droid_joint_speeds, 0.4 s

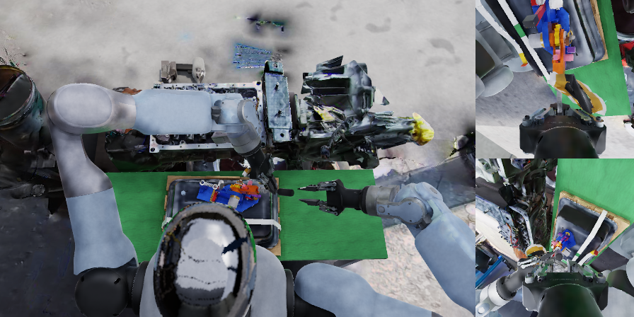R joints -21 -27 -29 127 -141 -36 42, 278 -211 761, 21 79 -58, -84 -16 -51, 28. L joints 122 76 -86 -97 95 -19 -49, 299 -139 712, -41 -46 -79, 89 -40 -22, 11. Camera -28 -38 1726, 38 1 -92, 6 -100 1

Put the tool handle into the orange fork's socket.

[0.00, 0.00, 0.00, 0.00, 0.00, 0.00, 0.00, 0.72, 0.04, -0.04, -0.03, 0.00, 0.06, -0.03, -0.01, 1.00]
